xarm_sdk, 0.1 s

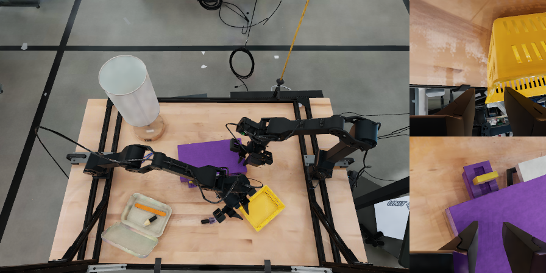R 23 -137 90, -32 39 -86, 22 92 33, 19. L -183 -137 65, -52 -55 -66, 62 -77 15, 24. Camera -299 4 1055, 41 1 -91, 1 -100 -1
right.set_servo_cartesian([22.8, -137.4, 89.6, 158.9, -22.1, 175.0])
right.set_gripper_position(202)
left.set_servo_cartesian([-183.2, -137.0, 65.3, 166.9, 47.7, 28.7])
left.set_gripper_position(250)

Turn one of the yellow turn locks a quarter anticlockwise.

right.set_servo_cartesian([22.8, -137.2, 89.8, 158.8, -22.0, 175.0])
left.set_servo_cartesian([-170.0, -106.9, 79.0, 166.1, 48.0, 28.2])
left.set_gripper_position(355)
